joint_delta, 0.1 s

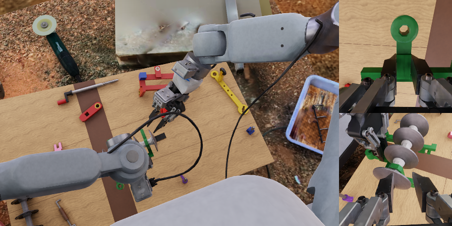R joints 27 49 -98 88 53 16 -50, 357 -35 324, -32 69 -65, 91 41 -2, 26. L joints -11 -59 86 -118 33 11 67, 272 42 230, 9 -4 -99, -4 100 -5, 16. Camera 101 9 1213, 30 -11 -95, -35 -94 0

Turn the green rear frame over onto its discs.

R500532526468537528451501 L434639567370655445437484
